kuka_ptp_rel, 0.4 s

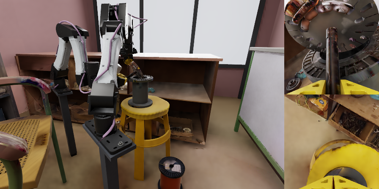R joints 46 129 128 -63 -4 -18, 364 86 234, 25 36 -90, 90 -44 8, 0. L joints -72 126 40 85 -67 21, 267 -13 165, 100 -8 -1, -8 -92 -37, 14. Camera -163 -687 346, 60 73 -33, 77 -64 0

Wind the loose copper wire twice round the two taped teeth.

R: PTP_REL {A1 1.16, A2 0.11, A3 -0.06, A4 -0.96, A5 0.99, A6 -1.40}
R: GRIP(0.0)
L: GRIP(0.0)
